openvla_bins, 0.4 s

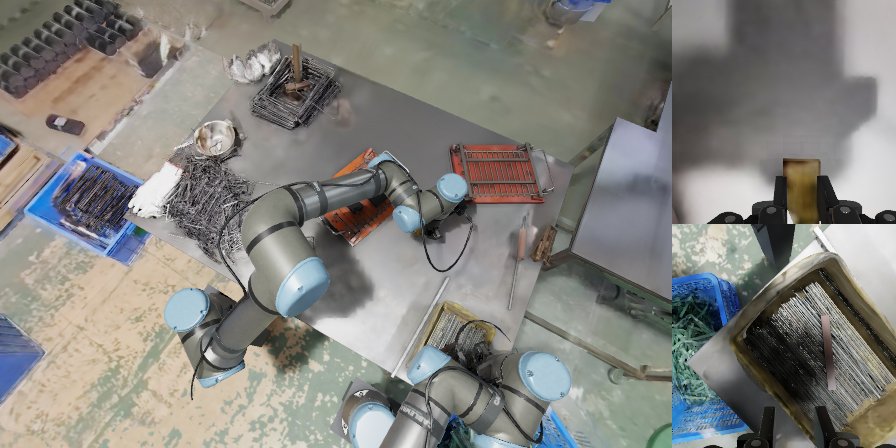R 358 365 867, 1 36 93, -32 -88 35, 28. L 290 18 1173, 0 37 93, 43 84 -33, 23. Camera 1150, 0 -37 -93

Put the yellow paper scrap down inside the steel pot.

128 128 128 128 128 128 81 51 90 132 128 128 128 0
